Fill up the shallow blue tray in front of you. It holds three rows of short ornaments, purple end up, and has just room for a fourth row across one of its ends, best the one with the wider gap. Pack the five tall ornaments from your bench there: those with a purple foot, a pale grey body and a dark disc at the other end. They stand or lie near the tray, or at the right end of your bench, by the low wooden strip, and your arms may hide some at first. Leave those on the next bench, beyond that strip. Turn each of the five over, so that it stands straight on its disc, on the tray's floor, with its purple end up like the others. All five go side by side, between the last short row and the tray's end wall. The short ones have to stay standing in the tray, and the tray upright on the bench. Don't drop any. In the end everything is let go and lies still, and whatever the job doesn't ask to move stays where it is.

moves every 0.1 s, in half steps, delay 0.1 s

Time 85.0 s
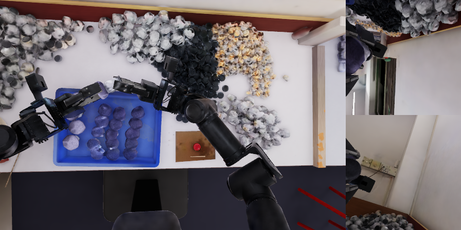C597 R472659274406471520478591534042e569637203 L466658269587500550497400505056e378611186

L500500500500500500493
hold
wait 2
R500500500500500500521
R500500500500500500521
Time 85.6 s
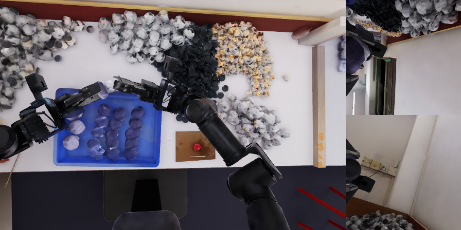C597 R473659274406470520478591535044e569637203 L466658269587500550497400505056e378611186

R500502500500500500516
hold
hold
hold
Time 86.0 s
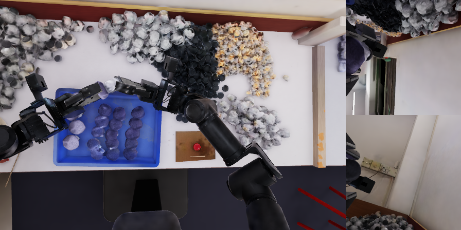C597 R473659274407470519478591534062e569637203 L466658269587500550497400505056e378611186

hold
R516506496 L492500497
R531510493 L485500491
R553506489 L476504482498502504490
R567498486 L473506474497504508490
R563496490 L476504476499502508490
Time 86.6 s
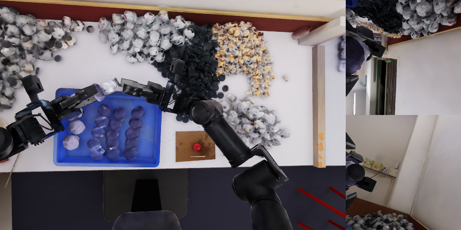C597 R478660272407470519478591534062e573637202 L464658268587501549498400505056e377609185

R559482490 L479506472497504512490
R557464489 L481512466496508518490
R557462491 L479512466496510520490
R545468490 L478514458495512527490
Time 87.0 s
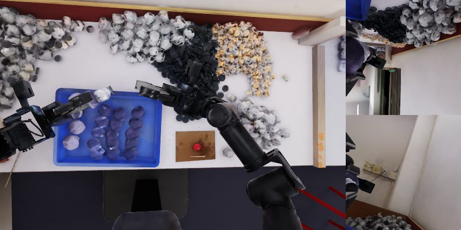C597 R491654270407470519478591534062e584635197 L458660262588512546510401507056e372601183

R537474492 L475518450493514533490
R520486496 L473518448493514535490
R508498499 L473518446493514535490
L473518446493514535490
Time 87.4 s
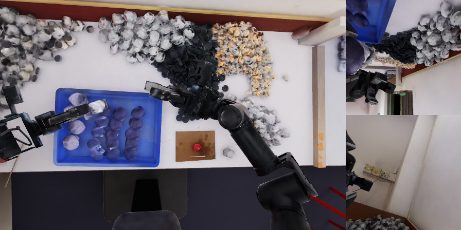C597 R497650269407470519478591535062e590633195 L453664252586535536534406510056e368590181

L473518446491514535490
L473518446491514535490
L473516446493516533490
L473516446493516533490
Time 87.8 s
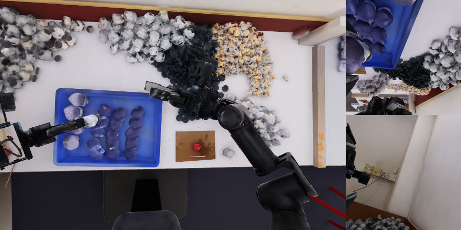C597 R497650269407470519478591535062e590633195 L447668242577558525558419510056e366579180

L473516448493514535490
L475514448493514535490
L475514448493514533490
L473516448493516533490
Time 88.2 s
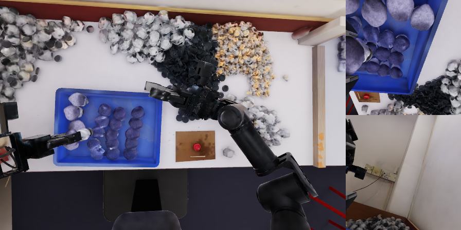C597 R497650269407470519478591535062e590633195 L441672231561578515577437507056e365571180

L473516446493516535490
L475514450493514533490
L480512456493512527490
L487508469496508518490
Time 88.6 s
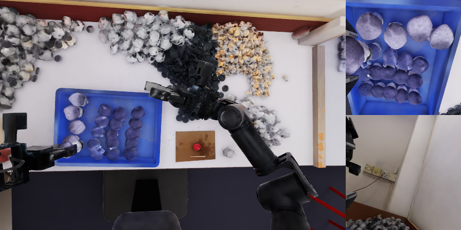C597 R497650269407470519478591535062e590633195 L435675221541591505591459502056e365568179

L490506475497508514490
L488508475497508514490
L490506479497506512490
L494504482497504510490
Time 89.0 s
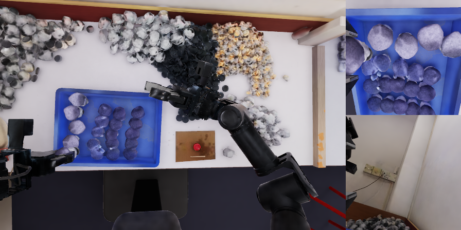C597 R497650269407470519478591535062e590633195 L432677216530595501595470498056e365568179

L496504484497504508490
L499504488496504504490
L497504488499504506490
L495504488499504508490
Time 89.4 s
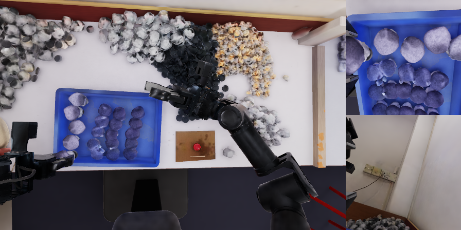C597 R497650269407470519478591535062e590633195 L430677214524597499597476496056e365569180

L497504486499504506490
L499502492
L500500496
hold
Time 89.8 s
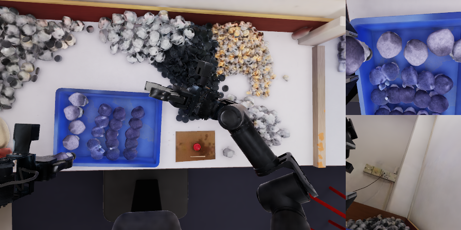C597 R497650269407470519478591535062e590633195 L430678212521598498598479494056e365571180

hold
L504506496498500502490
L510512495
L520526494501498510490
L520538494502498520490
L527550489500500520490
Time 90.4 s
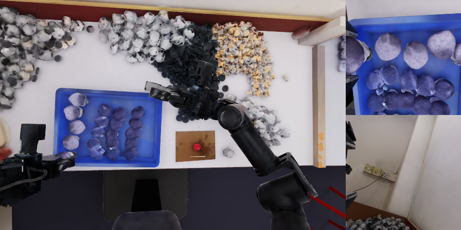C597 R497650269407470519478591535062e590633195 L431682212513599499599487495056e366577180

L522556494500500520490
L516536494499500512490
L510530495
L502536500
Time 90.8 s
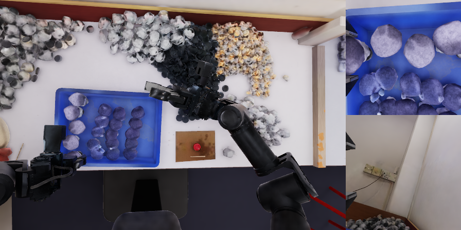C597 R497650269407470519478591535062e590633195 L434690211501600499600499495056e369594180

L502536496498500502490
L502526496
L502520498
L500518498
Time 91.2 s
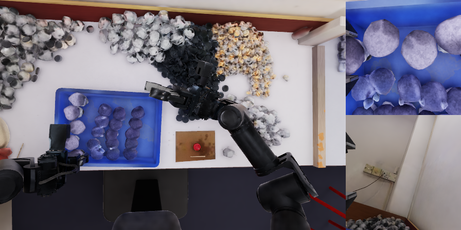C597 R497650269407470519478591535062e590633195 L434696211500600499600500495056e370598180

L500518496
L500518496
L500516496
L500514496
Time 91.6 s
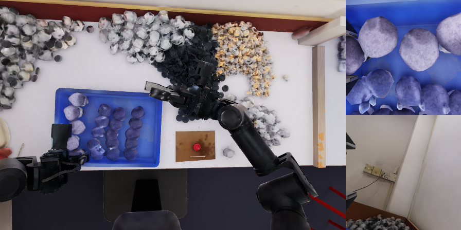C597 R497650269407470519478591535062e590633195 L434699211500600499600500495056e371600179

L500512496
L502508496
L502506496
L502506496
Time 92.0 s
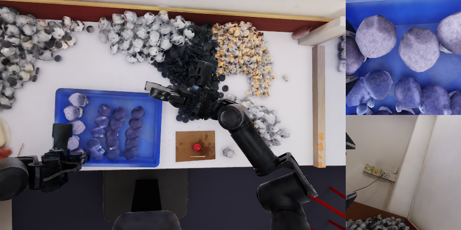C597 R497650269407470519478591535062e590633195 L434700211500600499600500495056e372601179

L502506496
L502504496
L502504496
L502506496
L502506496
L502504496
L502504496
L502504496
L502504496
L502504496
L500502496
L500500496
L500500496500500500514
L500502498500500500509
L500502498500500500505
hold
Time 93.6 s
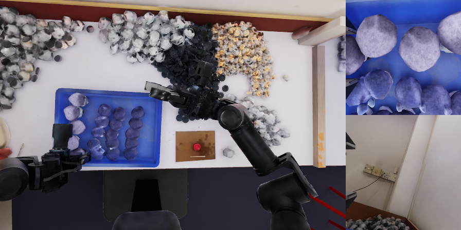C597 R497650269407470519478591535062e590633195 L434700211500600499600500495064e372601179

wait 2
L500490498
L500482498
L498460500
L498444500
